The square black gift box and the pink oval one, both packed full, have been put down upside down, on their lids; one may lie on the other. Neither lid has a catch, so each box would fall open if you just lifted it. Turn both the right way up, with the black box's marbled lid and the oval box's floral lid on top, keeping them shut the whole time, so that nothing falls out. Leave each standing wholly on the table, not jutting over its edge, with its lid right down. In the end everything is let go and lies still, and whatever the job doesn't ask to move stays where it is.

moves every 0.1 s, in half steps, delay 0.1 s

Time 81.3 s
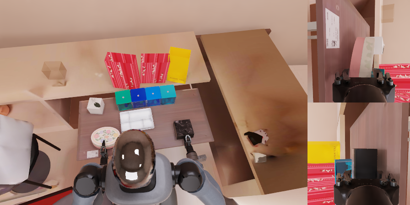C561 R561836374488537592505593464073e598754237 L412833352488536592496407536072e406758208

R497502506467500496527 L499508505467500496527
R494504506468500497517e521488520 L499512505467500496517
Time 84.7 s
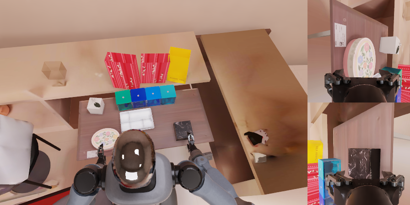C561 R563824359491565576509576436100e607730231 L414822338490564576492423564099e400738200

hold
hold
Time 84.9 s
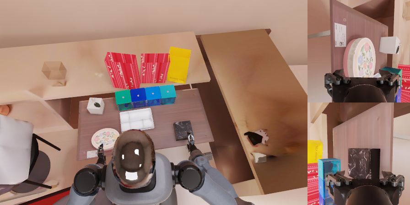C561 R563824359491565576509576436100e607730231 L414822338490564576492423564099e400738200

hold
hold
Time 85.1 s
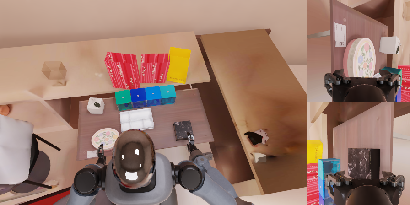C561 R563824359491565576509576436100e607730231 L414822338490564576492423564099e400738200

hold
hold
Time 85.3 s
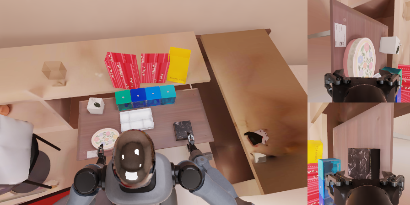C561 R563824359490565576509576436100e607730231 L414822338490564576492423564099e400738200

hold
hold
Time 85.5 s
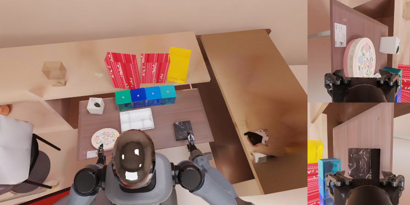C561 R563824359490565576509576436100e607730231 L414822338490564576492423564099e400738200

done
